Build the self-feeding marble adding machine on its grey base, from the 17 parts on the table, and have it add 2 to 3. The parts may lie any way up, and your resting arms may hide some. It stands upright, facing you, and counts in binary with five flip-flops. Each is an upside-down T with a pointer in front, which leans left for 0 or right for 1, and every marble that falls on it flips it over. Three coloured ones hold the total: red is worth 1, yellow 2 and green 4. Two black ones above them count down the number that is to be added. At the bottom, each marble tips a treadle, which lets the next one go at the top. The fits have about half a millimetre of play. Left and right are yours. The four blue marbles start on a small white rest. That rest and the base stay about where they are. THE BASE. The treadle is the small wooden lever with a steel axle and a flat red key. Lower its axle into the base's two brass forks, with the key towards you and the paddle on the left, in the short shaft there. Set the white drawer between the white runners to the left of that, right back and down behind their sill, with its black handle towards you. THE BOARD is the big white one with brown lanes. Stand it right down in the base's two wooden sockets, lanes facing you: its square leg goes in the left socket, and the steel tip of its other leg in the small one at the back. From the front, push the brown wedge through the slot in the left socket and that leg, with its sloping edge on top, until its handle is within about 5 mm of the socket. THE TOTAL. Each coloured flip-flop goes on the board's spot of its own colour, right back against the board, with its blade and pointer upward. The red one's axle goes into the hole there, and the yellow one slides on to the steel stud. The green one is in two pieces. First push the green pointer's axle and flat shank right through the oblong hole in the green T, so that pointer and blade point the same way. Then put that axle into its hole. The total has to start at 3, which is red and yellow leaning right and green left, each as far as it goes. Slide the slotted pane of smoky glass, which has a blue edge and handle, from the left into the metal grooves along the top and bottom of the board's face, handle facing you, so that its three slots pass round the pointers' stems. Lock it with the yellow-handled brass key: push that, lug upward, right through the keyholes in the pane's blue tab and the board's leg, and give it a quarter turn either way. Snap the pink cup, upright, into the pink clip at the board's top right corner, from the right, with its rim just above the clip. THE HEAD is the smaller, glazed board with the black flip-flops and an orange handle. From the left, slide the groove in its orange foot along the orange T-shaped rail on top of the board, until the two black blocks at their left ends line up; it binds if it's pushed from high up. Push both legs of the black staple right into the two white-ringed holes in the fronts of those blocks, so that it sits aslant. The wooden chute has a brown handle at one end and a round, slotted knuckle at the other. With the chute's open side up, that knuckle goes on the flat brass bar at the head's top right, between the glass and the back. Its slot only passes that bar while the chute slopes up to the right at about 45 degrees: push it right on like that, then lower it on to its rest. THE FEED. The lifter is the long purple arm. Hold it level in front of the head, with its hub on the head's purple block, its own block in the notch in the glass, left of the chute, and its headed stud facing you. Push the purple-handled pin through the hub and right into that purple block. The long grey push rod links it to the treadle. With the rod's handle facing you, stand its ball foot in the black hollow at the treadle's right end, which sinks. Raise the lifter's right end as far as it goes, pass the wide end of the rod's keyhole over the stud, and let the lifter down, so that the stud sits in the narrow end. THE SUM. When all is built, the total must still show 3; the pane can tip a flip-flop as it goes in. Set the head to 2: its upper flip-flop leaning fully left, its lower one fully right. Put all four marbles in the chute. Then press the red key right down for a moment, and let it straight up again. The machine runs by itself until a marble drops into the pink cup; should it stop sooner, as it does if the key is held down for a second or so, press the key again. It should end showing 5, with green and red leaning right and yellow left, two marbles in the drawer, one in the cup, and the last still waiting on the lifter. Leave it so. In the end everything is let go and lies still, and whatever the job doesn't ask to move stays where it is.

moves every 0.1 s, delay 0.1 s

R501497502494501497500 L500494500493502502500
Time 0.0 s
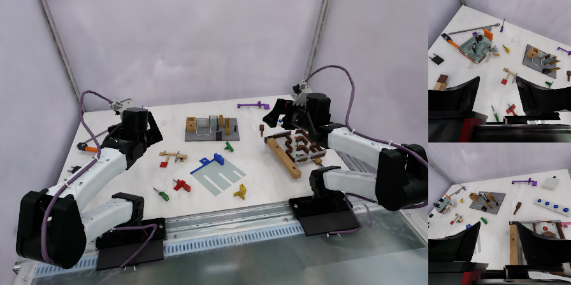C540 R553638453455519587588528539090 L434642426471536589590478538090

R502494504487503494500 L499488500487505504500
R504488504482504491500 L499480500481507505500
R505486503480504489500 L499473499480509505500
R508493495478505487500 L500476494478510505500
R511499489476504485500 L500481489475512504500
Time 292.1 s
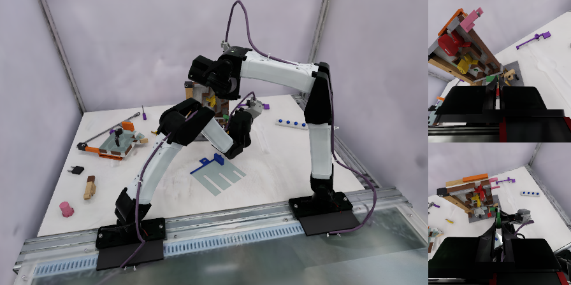C540 R512613453521541589597498478011 L516653476494496600586550507003

L496500497496492519498
L495501497496493519498
L497502496495494520498
L498503495494494520498
L498503496494494519498
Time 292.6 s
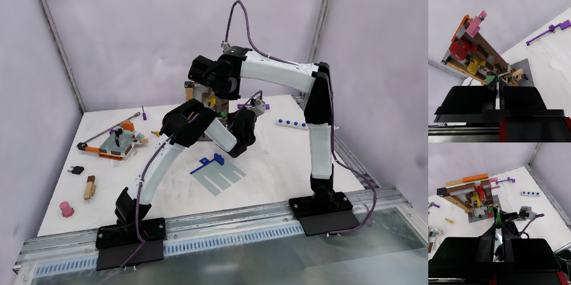C540 R512613453521541589597498478011 L514650476484495599576563516003

L498501496494494518498
L499499496495495517498
L502498495495495517498
L504497494495496517498
L506495493495496517498
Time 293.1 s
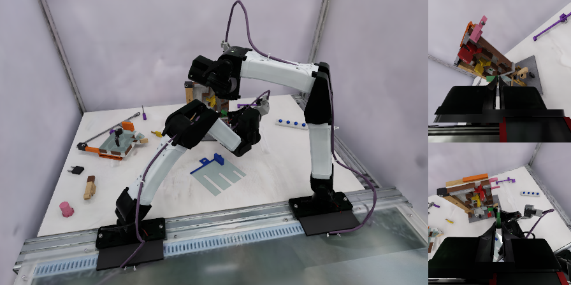C540 R512613453521541589597498478011 L515647474478494597567572520003

L508493492495496518498
L510489490494495519498
L512486488494495520498
L514481489492495523498
L515478490491494526498
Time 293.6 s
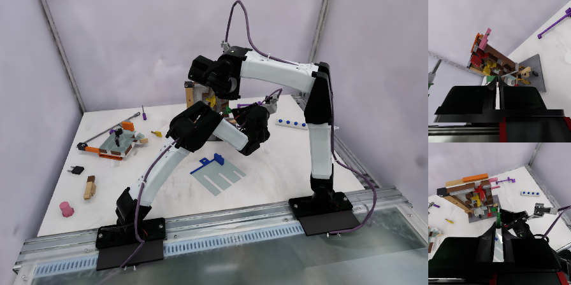C540 R512613453521541589597498478011 L519641471473493596556580522003

L509478501490494528498
L503480511489495529498
L500483520489497529498
L502484524489500529498
L502485525490500528498
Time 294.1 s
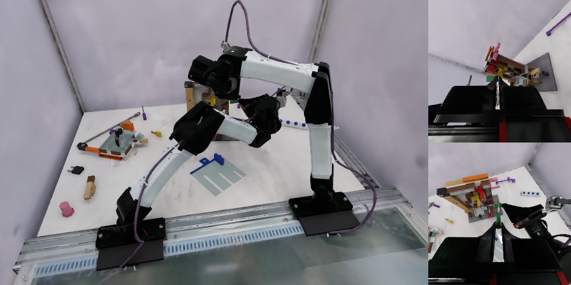C540 R512613453521541589597498478011 L524628471469492595536591520003

L502486525490501528498
L503487521490502525498
L504487517491502523498
L503484513492502520498
L501481511493502517498
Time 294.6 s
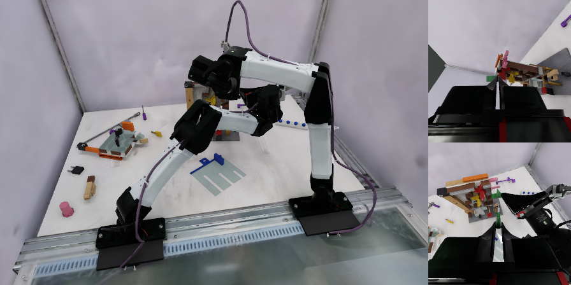C540 R512613453521541589597498478011 L524620476468492594520597515003

L501489510494502514498
L500495509495502512498
L499498509496502510498
L499499509497503508498
L499499509497503507498
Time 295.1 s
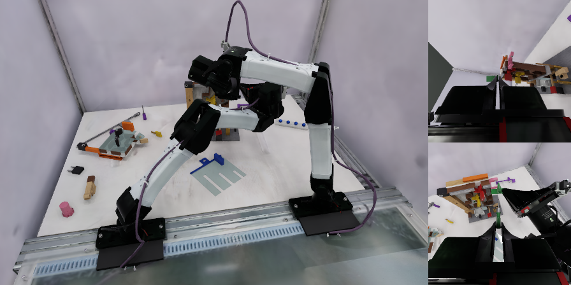C540 R512613453521541589597498478011 L525617476468492594512599512003

L500500509497503507498
L499499507497502506498
L500498504498502504498
L501498501
L501496499
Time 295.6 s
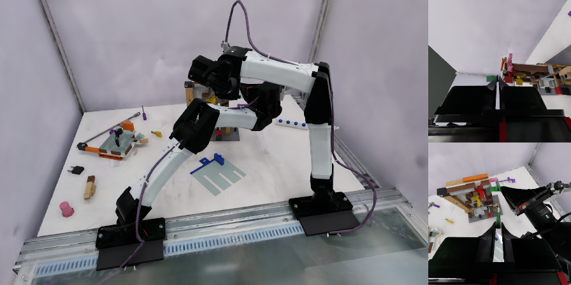C540 R512613453521541589597498478011 L524618479470493595506599509003

L500496498
L499496497
L498496497
L498496498
L498496498
L498495498
L498496498
L498496498
L497496499
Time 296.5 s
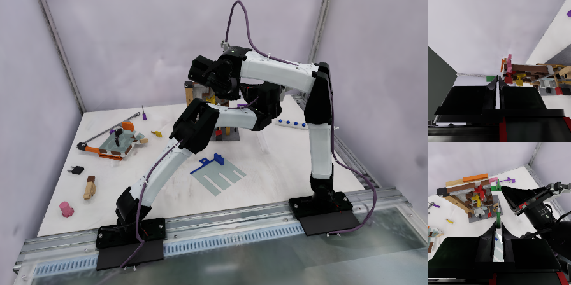C540 R512613453521541589597498478011 L525618479471494596505600508003

L498497499
L499499499
hold
hold
hold
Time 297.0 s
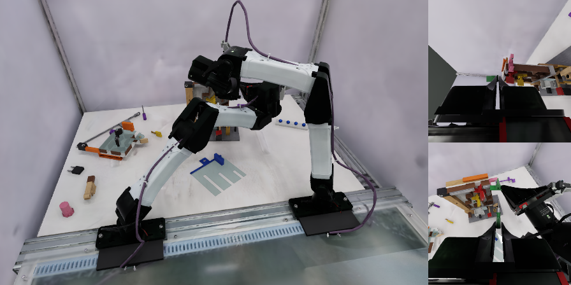C540 R512613453521541589597498478011 L524617479471493596506599509003

hold
R501499503
R502499506
R502499508
R503499509
R505499510499500500490
R505499509
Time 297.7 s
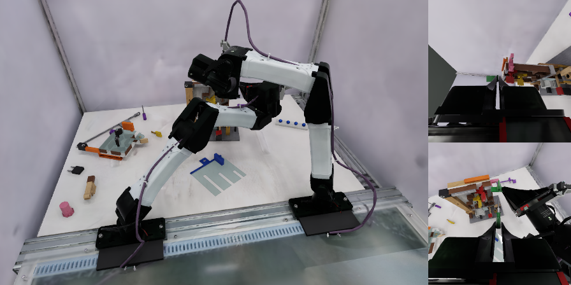C540 R511613455521540589597498478011 L524617478471493595506599509003

R505500506
R504500503
R504500501
R504500501
R505500501
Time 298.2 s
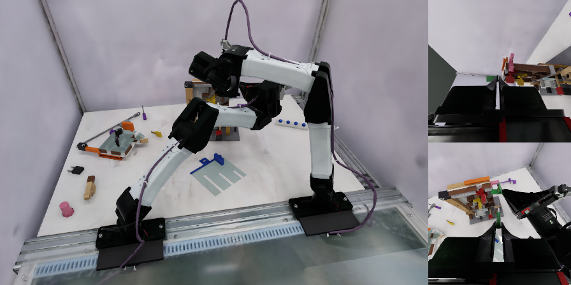C540 R511613456521541589598498478011 L524617478471493595506599509003

R505500501
R504499500
R503496499
R502494499
R502494499
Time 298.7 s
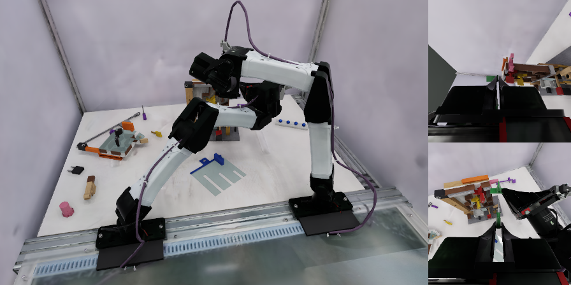C540 R512613457521542588598497478011 L524617478471493595506599509003

R501497499
hold
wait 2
R500501503
R500501505
R501501507
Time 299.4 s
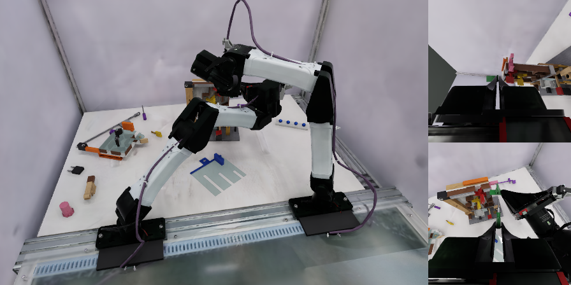C540 R512612457521541589598498478011 L524617478471493595506599509003

R501501509
R501501506
R500501504
R499501501
hold
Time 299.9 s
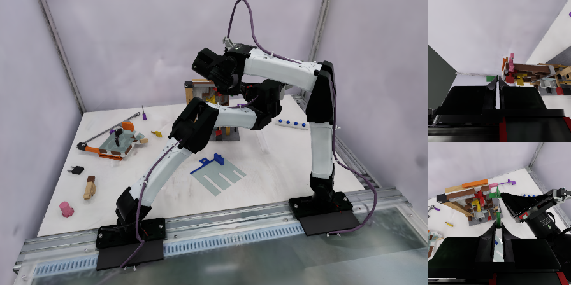C540 R513612459521541589597498478011 L524617478471493595506599509003

hold
hold
R500501502
R501501504
R501501505
R502500505500499499490
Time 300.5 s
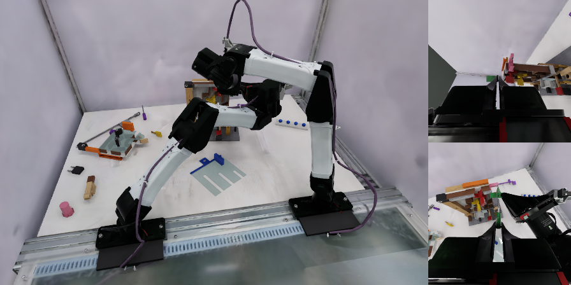C540 R513613459521541589598498478011 L524617478471493595506599509003

R501499503
R501498502
R500497501
R500497501
R501498500
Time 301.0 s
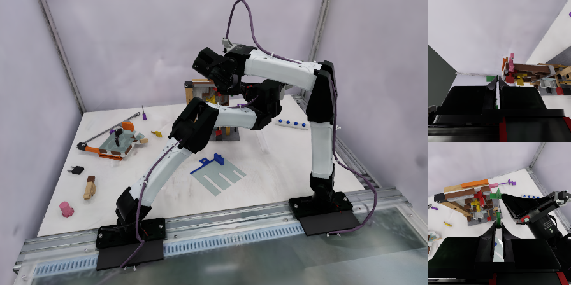C540 R513613460521541589598496479011 L524617478471493595506599509003

R501498500
R501498500
R501498500
hold
hold
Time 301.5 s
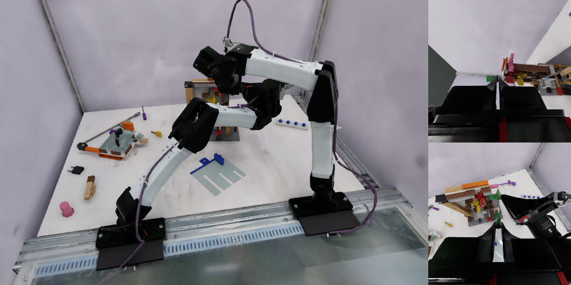C540 R513612460520541589598497479011 L524617478471493595506599509003

R500501501
R500501502
R500501502
hold
hold
hold
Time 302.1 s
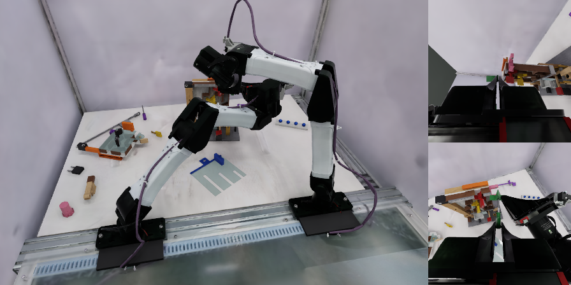C540 R513612461520541589598497479011 L524617478471493595506599509003

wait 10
R500500502
R501500504
R501500506
R502500507
R501499505
R500499503
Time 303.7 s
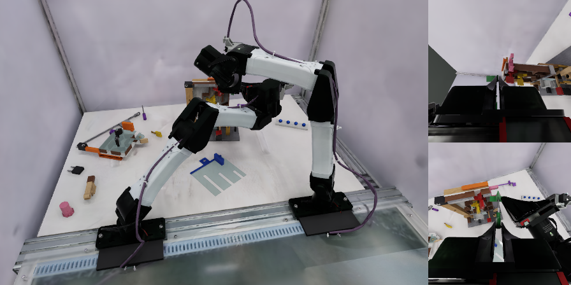C540 R513613462520541589598497479011 L524617478471493595506599509003

hold
hold
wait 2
R501500503
R502500505499500500490
R503500506
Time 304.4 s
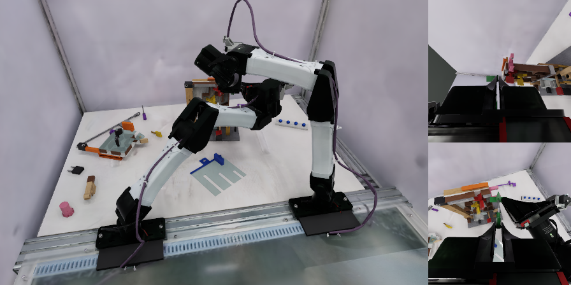C540 R514613463520541589598497479011 L524617478471493595506599509003

R503500507
R502500507
R502500507
R502501508
R501502508
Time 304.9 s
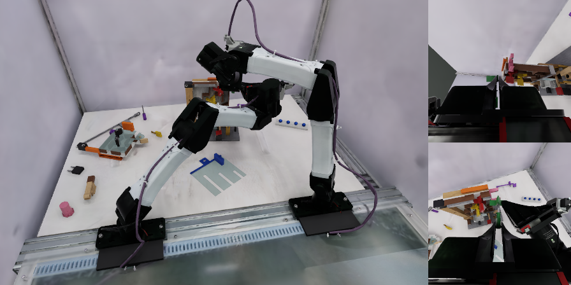C540 R514612466520542589598497479011 L524617478471493595506599509003

R501502509
R500502508
R500502508
R500501509
R500500509
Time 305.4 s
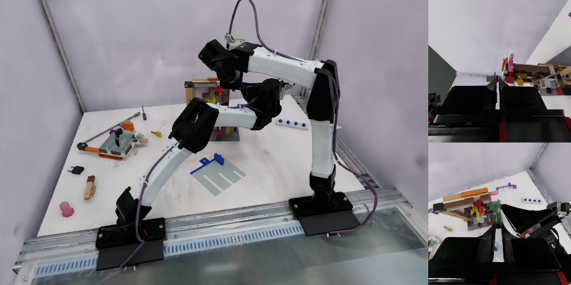C540 R515612469520542589598497479011 L524617479471493595506599509003

R501499509
R501499508500501500490
R501499507
R501499505
R500499504
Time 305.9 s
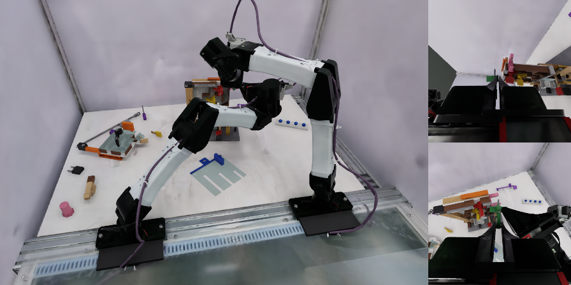C540 R515612470520542589598498479011 L524617479471493595506599509003

R500499503
R500499503
R500499503
R500499503
R500499503
R500500503
hold
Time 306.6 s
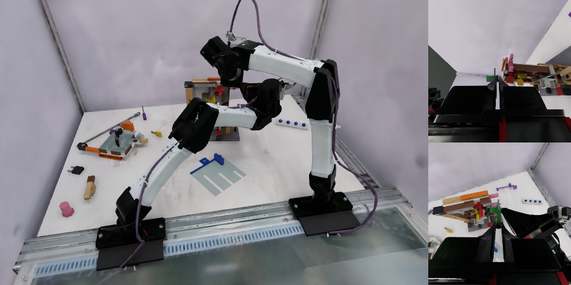C540 R515612471520543588598498479011 L524617479471493595506599509003

hold
hold
L499499500500499500529
L499499500500499500529
L500499500500500500524
hold
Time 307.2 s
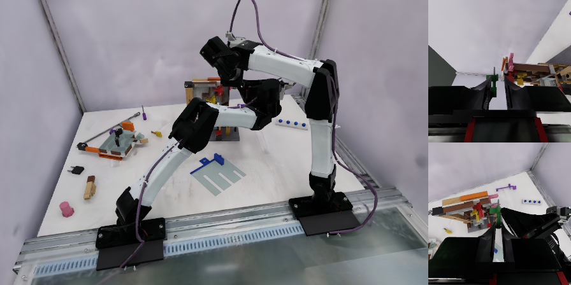C540 R516612471521542588598497478011 L524617478470493595506599509031

hold
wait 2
L504501493
L507502486500500500500
L506502486
L509503482
